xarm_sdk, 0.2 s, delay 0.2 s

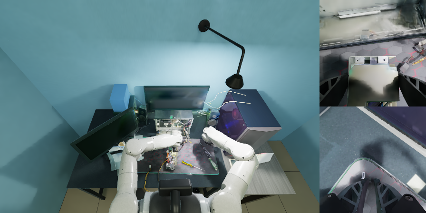R 502 -378 12, 20 -28 -94, -81 -58 0, 11. L 491 -66 52, 34 -6 -94, -18 -98 0, 68. Camera -50 56 1165, 65 -1 -76, -3 -100 -1
right.set_servo_cartesian([501.6, -377.5, 12.2, -179.8, -20.0, -54.5])
right.set_gripper_position(116)
left.set_servo_cartesian([490.8, -66.0, 52.2, 180.0, -19.9, -10.5])
left.set_gripper_position(699)

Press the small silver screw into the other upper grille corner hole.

right.set_servo_cartesian([501.7, -380.1, 13.7, -179.9, -20.1, -54.6])
right.set_gripper_position(110)
left.set_servo_cartesian([490.9, -66.1, 52.3, 180.0, -19.9, -10.5])
left.set_gripper_position(277)
